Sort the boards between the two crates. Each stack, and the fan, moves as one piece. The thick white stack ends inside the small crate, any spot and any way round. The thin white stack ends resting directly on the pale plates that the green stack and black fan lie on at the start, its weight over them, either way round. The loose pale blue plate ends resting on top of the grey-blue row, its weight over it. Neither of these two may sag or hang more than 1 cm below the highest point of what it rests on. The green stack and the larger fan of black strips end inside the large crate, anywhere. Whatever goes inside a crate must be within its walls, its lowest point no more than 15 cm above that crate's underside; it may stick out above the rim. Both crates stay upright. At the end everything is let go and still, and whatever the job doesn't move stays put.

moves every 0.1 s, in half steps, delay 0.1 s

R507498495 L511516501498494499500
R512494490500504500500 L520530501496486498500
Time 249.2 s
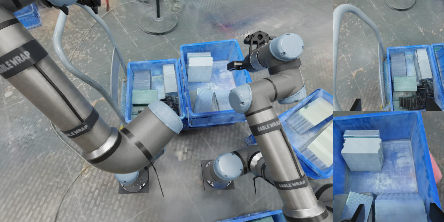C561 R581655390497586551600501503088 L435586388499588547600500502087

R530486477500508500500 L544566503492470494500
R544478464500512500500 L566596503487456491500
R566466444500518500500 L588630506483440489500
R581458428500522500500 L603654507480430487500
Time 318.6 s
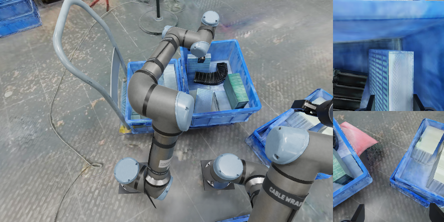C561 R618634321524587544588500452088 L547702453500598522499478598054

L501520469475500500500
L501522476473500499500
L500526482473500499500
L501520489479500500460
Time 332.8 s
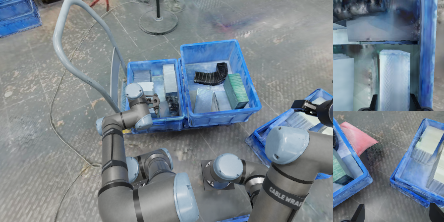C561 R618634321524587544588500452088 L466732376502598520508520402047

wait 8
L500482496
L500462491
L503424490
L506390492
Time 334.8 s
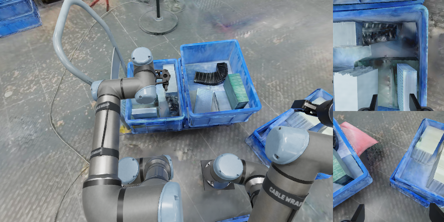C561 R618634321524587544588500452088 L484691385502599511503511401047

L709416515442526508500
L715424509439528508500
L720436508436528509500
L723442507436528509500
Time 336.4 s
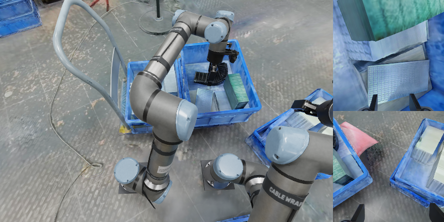C561 R618634321524587544588500452088 L554690397492591460482459410047

L504506500
L504504500
hold
hold
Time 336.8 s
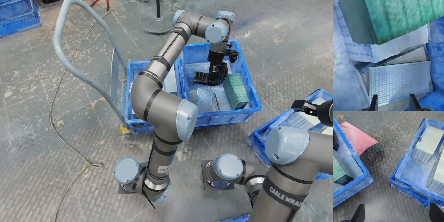C561 R618634321524587544588500452088 L555691397492591460482459410047

hold
hold
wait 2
L502506488508500493460
L506512476514498487460
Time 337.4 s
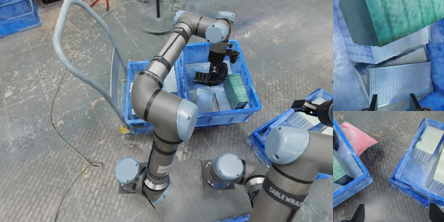C561 R618634321524587544588500452088 L555691397492591460482459410047

L513522450529496470460
L518530428542494459490
L522536416551492450460
L522540407555492448475
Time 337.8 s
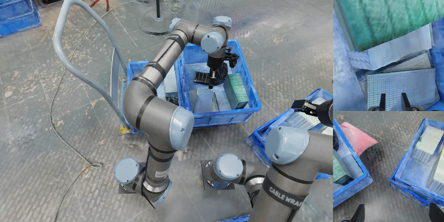C561 R618634321524587544588500452088 L557694391505596472480474406010

L522548419547492455490
L523558431538494462493
L522562450525496475500
L520562467516498483500
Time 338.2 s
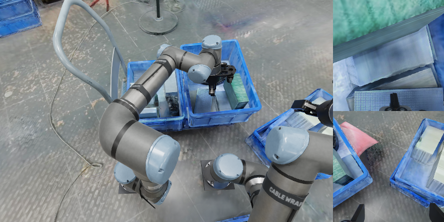C561 R618634321524587544588500452088 L560700382523597491480496402000

L516554479509500491500
L513546489505500496500
L509538491
L507532495
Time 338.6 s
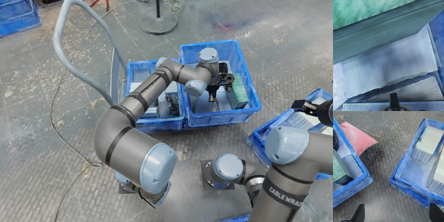C561 R618634321524587544588500452088 L562707380527596495480500402000

L505524496
L504516497
L501510498
L501506498
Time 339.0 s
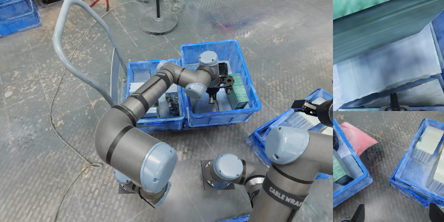C561 R618634321524587544588500452088 L562709380527596495480500402000

L501504498
hold
hold
L500502500
L497502501
L496502503
L495500504500498500500
L494500506
L500500500500500500500
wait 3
L503488499
L504474500
L503460506496500503540
L503448511495500504540
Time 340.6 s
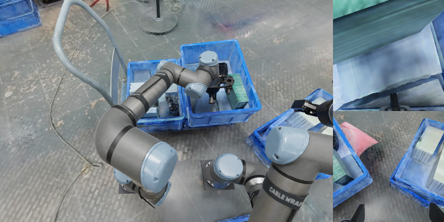C561 R618634321524587544588500452088 L562708380526596494480500402000

L492438532483502516540
L477438551471504530540
L464436572458506541536
L456434583451506549522
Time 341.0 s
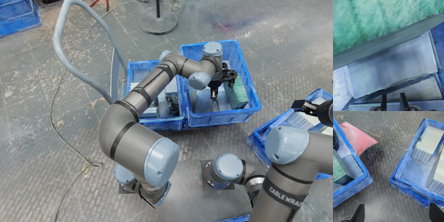C561 R618634321524587544588500452088 L562701384519597486479490403036

L455440580452506547507
L456444574456506545500
L465456558463506535500
L471466546472504528500
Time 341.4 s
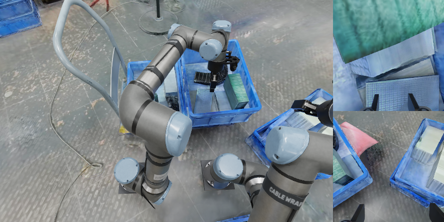C561 R618634321524587544588500452088 L557694393500595467481468407043

L480480530482502517500
L486488518490502511500
L490494511494500506500
L493498505
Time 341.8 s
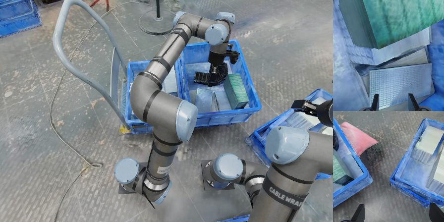C561 R618634321524587544588500452088 L555691397493592461482460410043

L495498504
L496500503
L496500503
hold
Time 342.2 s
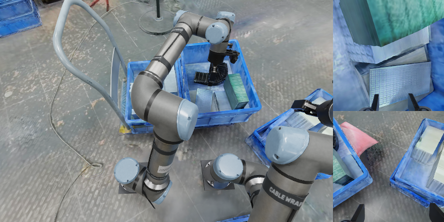C561 R618634321524587544588500452088 L555691397492591460482459410043

hold
hold
hold
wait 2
L503506486506500492460
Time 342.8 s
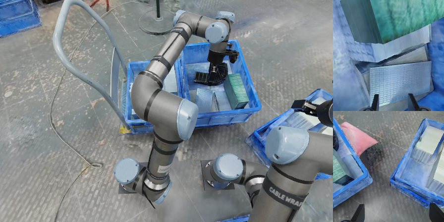C561 R618634321524587544588500452088 L554691397492591460483459410043

L506512472514498487460
L513520441529496470460
L518530415543494457490
L520536398551492450464
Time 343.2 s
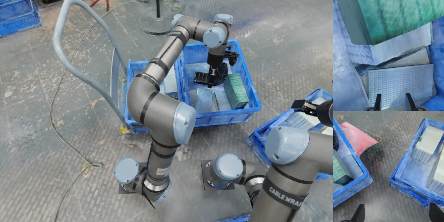C561 R618634321524587544588500452088 L555694392502595469481470407014

L523538388554492445478
L524548399548494453493
L524556416538496462500
L523562440526498473500
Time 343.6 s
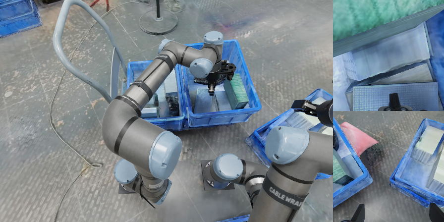C561 R618634321524587544588500452088 L558699381520597488480492402000

L521562461516498483500
L518554475509500491500
L515546485505500496500
L512536490
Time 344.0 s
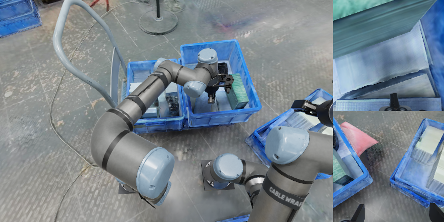C561 R618634321524587544588500452088 L560706377526596494480500402000

L512530495
L509522496
L506516497
L499508506500496500500
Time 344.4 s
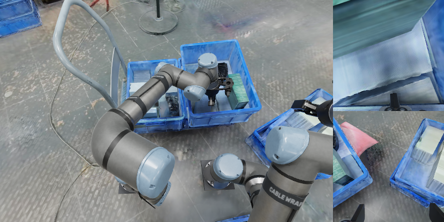C561 R618634321524587544588500452088 L561709377527596495480500402000

L493504514500492500500
L486504522500488500500
L481502528500484500500
L479500532500482500500
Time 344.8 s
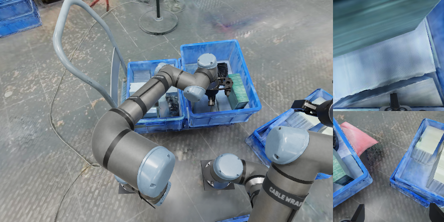C561 R618634321524587544588500452088 L560709378527596496484500401000

L479500532500480500500
L476500533500480500500
L476498533500478500500
L476498533500478500500
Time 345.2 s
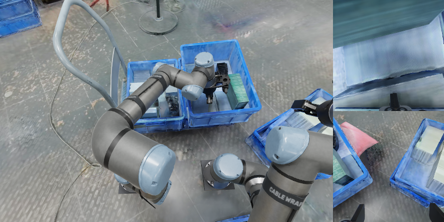C561 R618634321524587544588500452088 L557710382527596498492500400000

L473498533500478500500
L474496532500480500500
L475496530500482500500
L482496522500486500500
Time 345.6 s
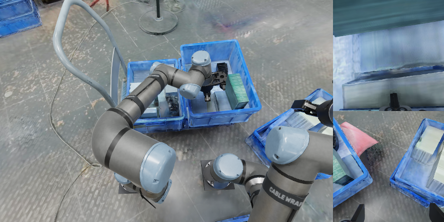C561 R618634321524587544588500452088 L554710386528596500501500400000

L488498514500490500500
L496478507
L503458504
L489438521484502509540
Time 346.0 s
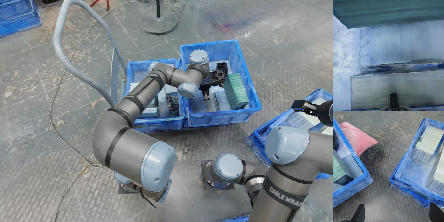C561 R618634321524587544588500452088 L553709387527596501505500400000

L474420541466504521540
L456418558450508530540
L443420569438508535540
L442428567438508535536
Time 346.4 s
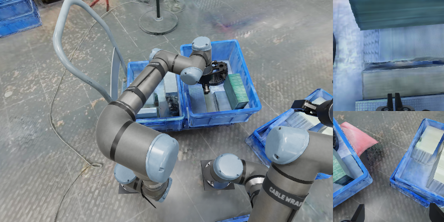C561 R618634321524587544588500452088 L550700393519597487504486401021

L445436561444508534522
L454450548455506526507
L464462538465506520500
L476476524477504513500
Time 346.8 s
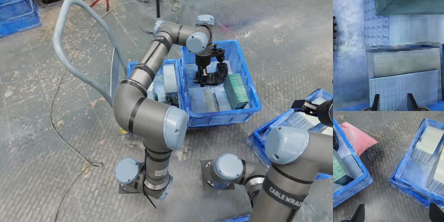C561 R618634321524587544588500452088 L544693400505593465504465407043

L485484515486502509500
L494492508493502505500
L497496505
hold
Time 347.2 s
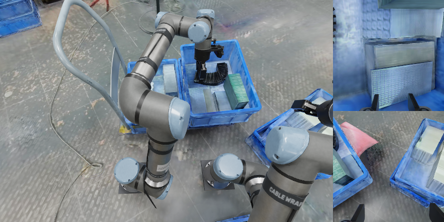C561 R618634321524587544588500452088 L542691402502591459504459409043

hold
hold
hold
hold
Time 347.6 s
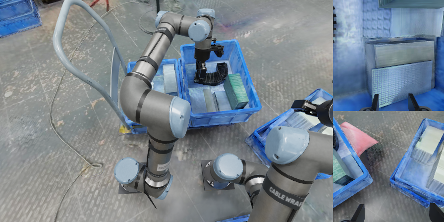C561 R618634321524587544588500452088 L542691402501591459504459409043

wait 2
L498510499489498499500
L496518500479498498500
L490534502463496496500
L484546505448496495500
L483554502446496496500
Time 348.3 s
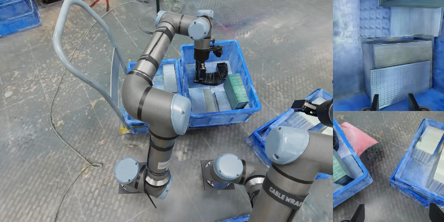C561 R618634321524587544588500452088 L541694402502587450505450413043

L485558503447496497500
L488564501454496496500
L492566498462496498500
L497564494470498498500
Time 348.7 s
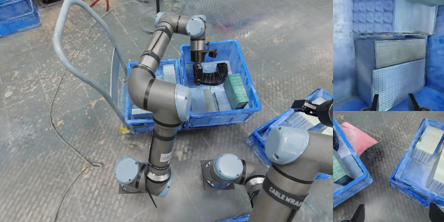C561 R618634321524587544588500452088 L540701402504574433505433426043

L498560490476498499500
L499550484485500499500
L501540478489500499500
L501532473
